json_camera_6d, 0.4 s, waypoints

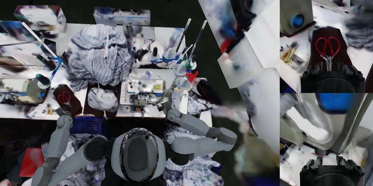R 179 109 1344, -23 -19 95, 91 -38 15, 36. L -650 117 1273, -40 -31 86, 83 -53 19, 42. Camera 1348, 1 -33 -94
{"right": {"position": [0.179, 0.109, 1.344], "rotation": [-0.335, -0.904, -0.265, 0.912, -0.382, 0.148], "gripper": 0.036}, "left": {"position": [-0.650, 0.117, 1.273], "rotation": [-0.395, -0.793, -0.465, 0.827, -0.527, 0.195], "gripper": 0.042}}

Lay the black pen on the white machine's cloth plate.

{"right": {"position": [0.174, 0.104, 1.383], "rotation": [-0.330, -0.907, -0.262, 0.918, -0.373, 0.135], "gripper": 0.036}, "left": {"position": [-0.650, 0.117, 1.273], "rotation": [-0.395, -0.793, -0.465, 0.828, -0.527, 0.194], "gripper": 0.042}}
